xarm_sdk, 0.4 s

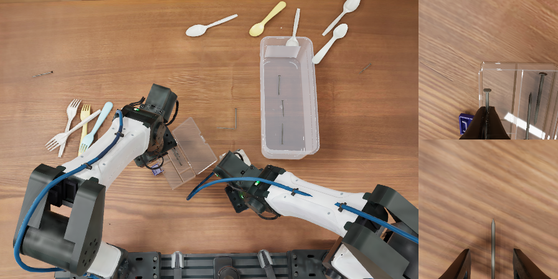R 178 -52 14, 17 8 -98, 45 -89 0, 32. L 277 170 46, 9 9 -99, 49 -87 -3, 1. Camera 33 31 901, 30 0 -95, -2 -100 -1
right.set_servo_cartesian([178.5, -52.5, 14.1, 180.0, -10.7, 27.0])
right.set_gripper_position(289)
left.set_servo_cartesian([276.7, 169.9, 46.3, -178.3, -7.1, 29.5])
left.set_gripper_position(10)

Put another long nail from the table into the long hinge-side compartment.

right.set_servo_cartesian([175.5, -54.6, 9.0, 180.0, -9.5, 27.2])
right.set_gripper_position(291)
left.set_servo_cartesian([283.5, 165.6, 46.1, -179.1, -9.4, 30.8])
left.set_gripper_position(0)
